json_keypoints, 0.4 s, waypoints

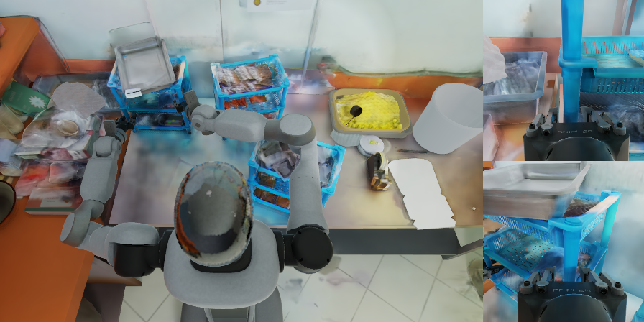R 706 227 235, 75 47 -46, 53 -85 0, 39. L 731 493 95, 92 0 -39, 0 -100 0, 39. Camera -182 -44 1193, 51 0 -86, 0 -100 0
{"right": {"points": [616.1, 171.1, 291.1, 690.8, 252.3, 235.4, 721.9, 202.4, 235.4]}, "left": {"points": [621.1, 493.2, 141.7, 731.5, 463.7, 94.6, 731.4, 522.9, 94.5]}}

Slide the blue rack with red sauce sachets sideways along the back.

{"right": {"points": [538.0, 104.6, 343.3, 612.7, 185.3, 286.7, 643.7, 134.2, 286.4]}, "left": {"points": [529.2, 477.7, 185.3, 638.9, 445.6, 137.9, 640.2, 505.9, 138.3]}}
